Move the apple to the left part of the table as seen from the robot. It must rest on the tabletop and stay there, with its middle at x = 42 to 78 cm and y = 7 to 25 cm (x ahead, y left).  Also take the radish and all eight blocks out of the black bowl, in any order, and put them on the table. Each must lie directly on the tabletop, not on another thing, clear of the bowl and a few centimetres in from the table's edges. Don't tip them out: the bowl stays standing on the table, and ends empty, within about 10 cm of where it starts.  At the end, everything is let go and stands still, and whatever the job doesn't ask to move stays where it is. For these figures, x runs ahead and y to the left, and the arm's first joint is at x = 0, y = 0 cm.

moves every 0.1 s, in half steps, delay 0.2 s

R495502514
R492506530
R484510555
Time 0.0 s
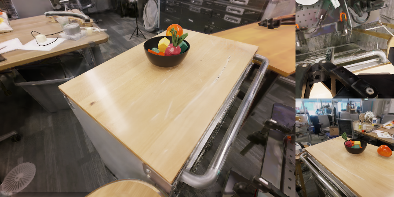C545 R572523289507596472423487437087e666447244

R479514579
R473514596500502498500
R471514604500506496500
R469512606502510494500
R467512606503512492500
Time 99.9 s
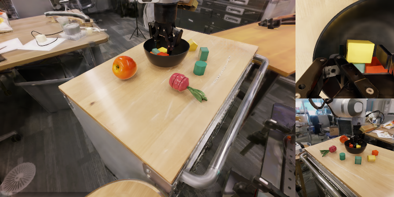C545 R514570385499600503569503428053e594453310

R500500498500500500460
R500484496500500500461
R500466496500500500461
R498438494498502500461
R501410492
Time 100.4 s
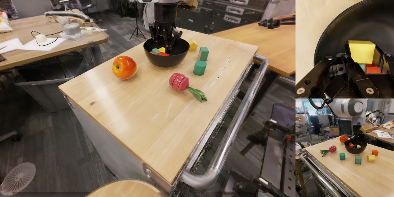C545 R514570385499600503569503428039e595453309

R501390484498510500490
R501382478496516500490
R499388462496528500490
R495396450494534500490
R491418429494540500490
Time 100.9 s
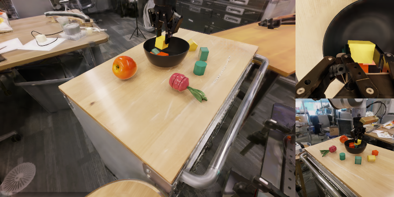C545 R514554385498600504565504424039e598449305

R486436413494544498490
R485464401494548498490
R487486393494550498490
R491506391494552498490
R495518395496552498490
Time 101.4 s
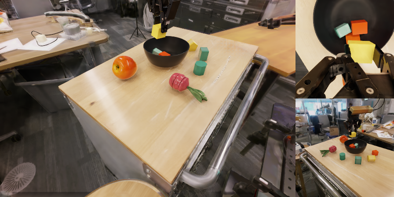C545 R509544372499600503544503410039e600445299

R495528401498550500490
R494534407498550502490
R494540413498546502490
R496544418498544502490
R495550425498538502490
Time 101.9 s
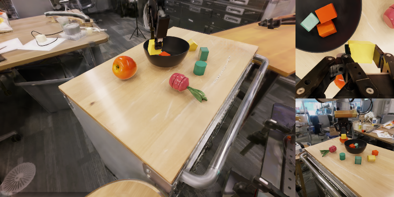C545 R506550356500600501519501402039e600443294

R496550434500530500490
R499540450500522500490
R498538464500516500490
R498534476500510500490
R497534484500508500490
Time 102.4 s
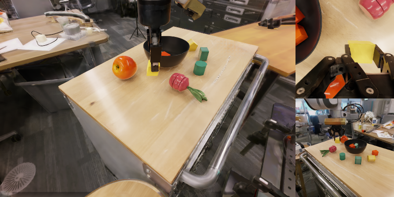C545 R504561343500600500501500400039e598443292

R497526490
R497524492
R496520494
R496520494
R496520494
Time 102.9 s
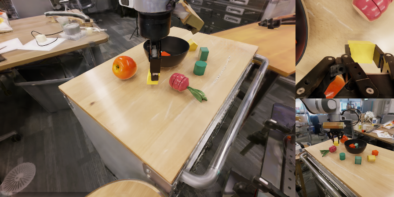C545 R504566341500600500499500400039e597444293

R496514496
R496514496
R498516496
R498512498
R498508498
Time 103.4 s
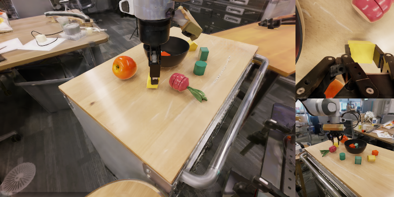C545 R504569341500600499499499400039e596445293

R498504498502502500519
R498500498502504500519
R498500498502504500519
R500500498502502500512
hold
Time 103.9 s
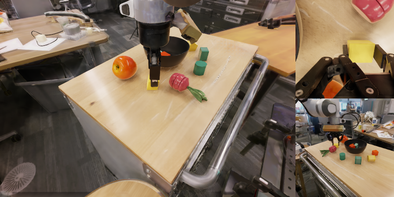C545 R504570340500600499498499400050e596445294

hold
R504500504
R504498504
R502498502
hold
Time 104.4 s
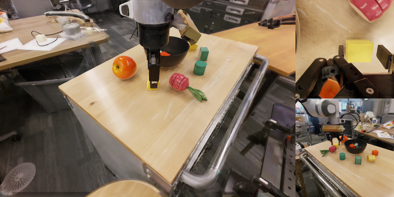C545 R504570340500600500497500400058e595445293

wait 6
R502484500
R502468502
R504444506
R509424511
R516416525496510496500
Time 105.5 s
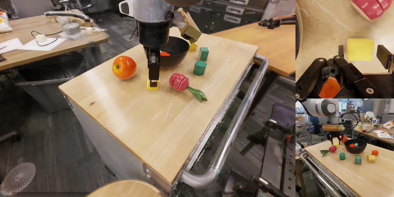C545 R503568341499600501498501400058e597444293

R522416538494520498500
R525432552494532498500
R524450558492542499500
R522468556490546499493
R520480553488548499493
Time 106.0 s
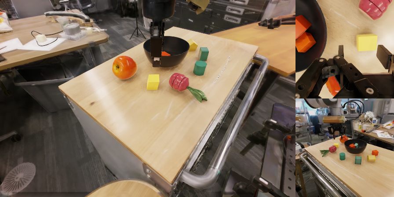C545 R508554349499600503484503401058e602441291

R517488551488550499492
R515492551488550499500
R512500553488550499495
R510508555488550499500
R508518555488546499495
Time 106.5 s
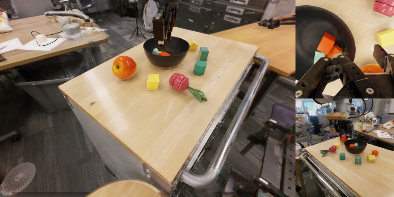C545 R513551359500600502457502410048e603441292

R505524550488540501500
R499526544488532501500
R494522532488522501500
R488522523490516501500
R487524515490512501500
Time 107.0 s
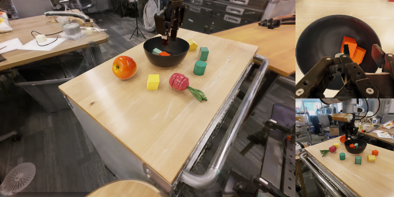C545 R518553370500600500435500424042e602443296

R485524511490510501500
R485524511492508501500
R485522511492506501500
R485524509492504501500
R483524509494504504500
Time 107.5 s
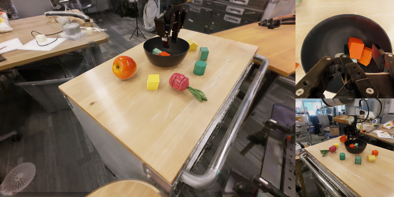C545 R519556372501600499431500428042e600444298

R482522507494502504500
R482518507494502504500
R482514505494502504500
R482510505494502504500
R482508505494502504500
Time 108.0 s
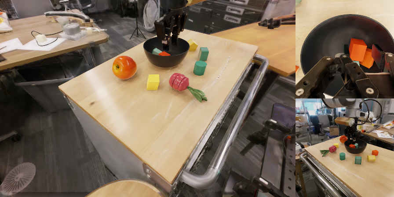C545 R519558372501600498430500428042e599445299

R482508505494502504500
R486508505494502504500
R490508503
R494504502
hold
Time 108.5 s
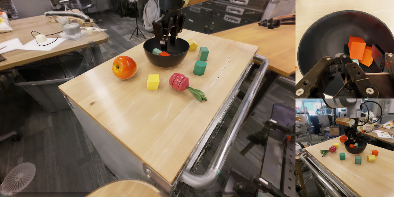C545 R517559373499600497429497430042e598446300

R500496496
R504496494
R504496494
R504496496
R504496496
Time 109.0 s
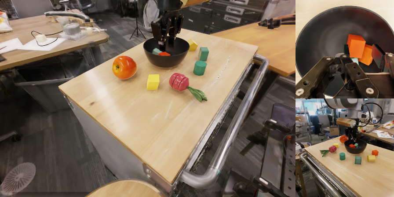C545 R517560373499600495429496429042e598447301

R504496496
R504496498
R504496498
R504496498
R502496496
R502498496
R502498496
hold
R502502496
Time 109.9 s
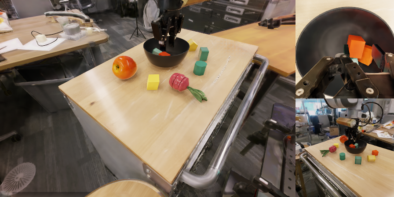C545 R517559373499600495430496429042e598447301

R502502498
R502502498
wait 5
R498502502505506508505
R498504504511512517505
R500504504514516525500
R504504502514520529500
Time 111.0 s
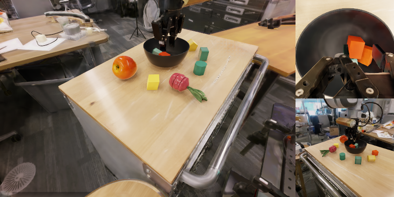C545 R516560373496600497429495430048e599446300

R506504500512520525500
R508504499511518521500
R504506498507512513500
R500508498503508508500
R496508502502506504500
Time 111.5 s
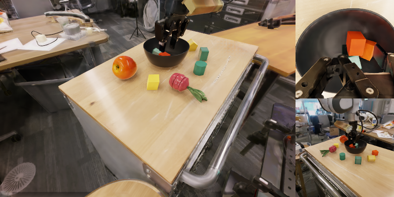C545 R517561374482598505424489436047e603443297

R494510504
R492510505
R492512505
R489516507
R489518507
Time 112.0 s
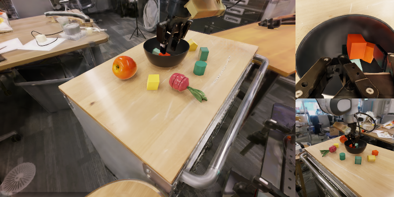C545 R517562373482598505423489437047e603443297

R487520509
R487522511
R485524511
R485524511
R485526511
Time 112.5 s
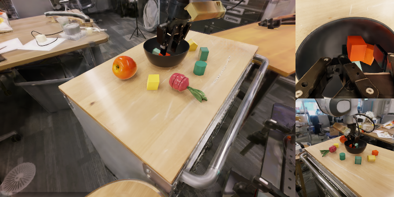C545 R517563372481598505423489437047e603443297

R485526511
R485524511
R485524511
R487520511
R487518511
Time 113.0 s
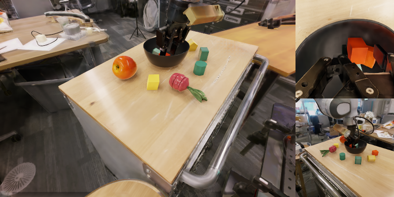C545 R517566372481598505423489437047e602443297

R487516511
R487514511
R487512511
R487512511
R489512511
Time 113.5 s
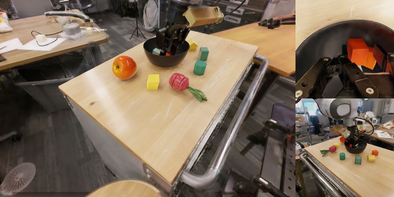C545 R517566372481598505423489437047e602444298

R489508509
R491504507
R492498505
R496496504
R498496502
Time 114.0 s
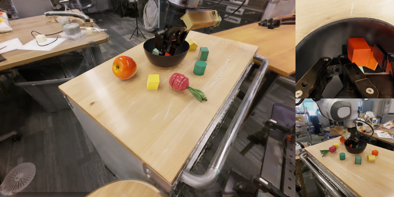C545 R516568374481598506422488438047e600445299

hold
hold
hold
hold
hold
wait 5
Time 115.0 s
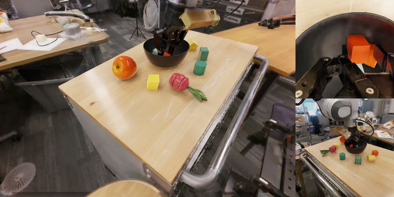C545 R515568374480598506422488438047e600445299

hold
hold
R502500500500500500460
R502500500500500500460
R502500500500500500460
R500500500500500500466
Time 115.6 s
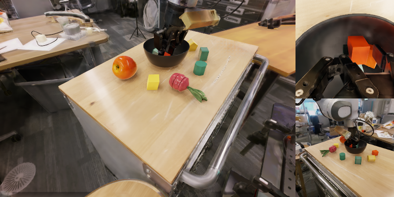C545 R515568374481598506422488438039e600445299

R502484498500500500471
R504470498500500500471
R511444493500500500471
R517420487
R528406476500504498490
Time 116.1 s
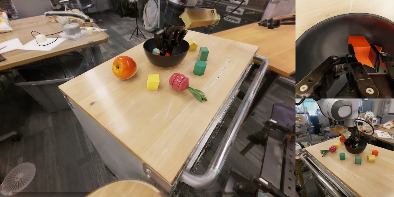C545 R515566374481598505422488438029e602444298

R536402466500506498490
R549412455500510494490
R558422446501514492490
R564436436501518490490
R567444430501520490490
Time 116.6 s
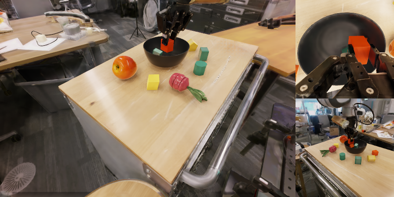C545 R518552370481598504420487441028e608440292

R569454424503522488490
R571462423503522488490
R574476419503524490490
R574486417503524490490
R571510421503522490490
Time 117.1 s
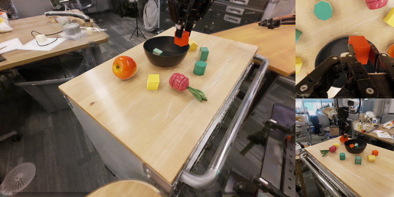C545 R528543358489599504412492454028e619435282

R567528424503522490490
R558550438503520490490
R550566449503518492490
R534576466504514494490
R523576480506512496490
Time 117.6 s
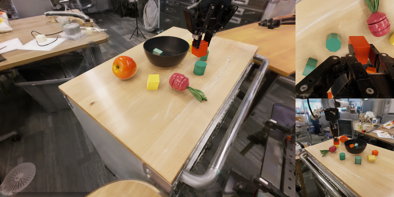C545 R538548345497600503406498467028e625434276

R515562489506508498490
R508556497506504500490
R504550502506500500490
R502546504506500500490
R500534504506500500490
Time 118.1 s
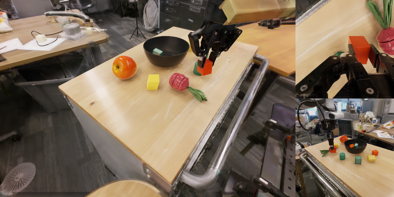C545 R541558342499600503404500472028e624434276

R500530504506500500490
R500526504506498500490
R500526504506498500490
R500526504506498502490
R500526504506498502490
